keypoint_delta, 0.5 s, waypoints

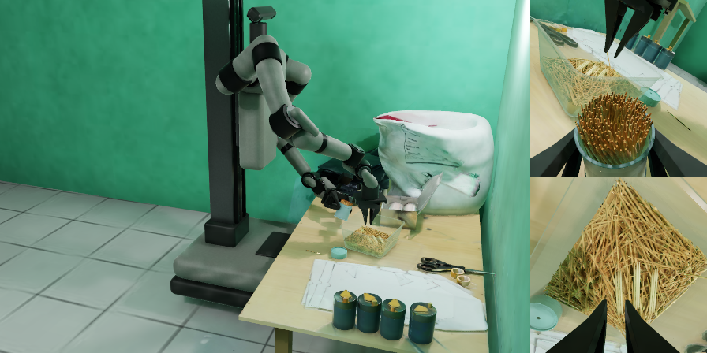R 347 758 1636, 1 100 3, 100 -1 5, 14. L 289 780 1789, 25 5 -97, -88 -40 -24, 48. Base. Camera 848, 0 34 94, 100 0 0

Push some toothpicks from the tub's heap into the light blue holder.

R502512499494500495503501496 L500500500506503502494498498
